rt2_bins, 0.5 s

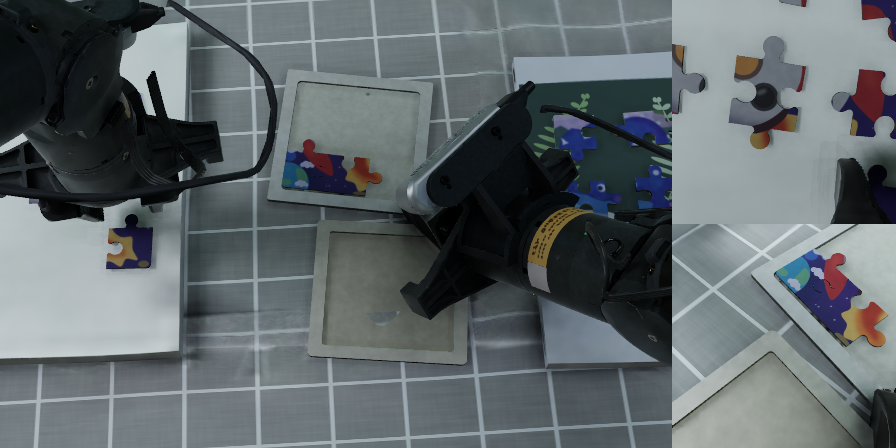R 319 -28 16, 54 55 -64, 71 -70 -1, 0. L 314 172 51, 15 1 -99, 17 -98 2, 32. Camera -25 19 711, 43 2 -90, 1 -100 -2

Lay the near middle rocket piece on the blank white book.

0 128 128 128 128 128 128 255 134 108 133 124 113 57 165
